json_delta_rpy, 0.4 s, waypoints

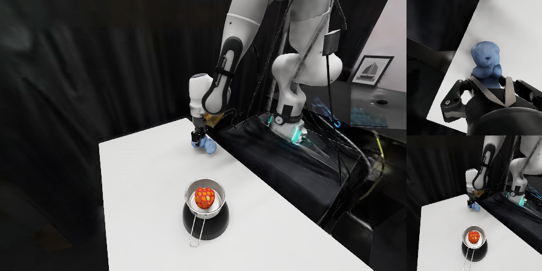R 387 -204 57, 1 -1 -100, 86 51 0, 66. Camera 713 357 540, -43 -70 -56, -85 53 -2

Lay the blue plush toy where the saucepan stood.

{"arm": {"position": {"x": 159.3, "y": 59.9, "z": 12.0}, "rotation": {"roll": 0.9, "pitch": 0.8, "yaw": -1.0}, "grip": 0.30}}
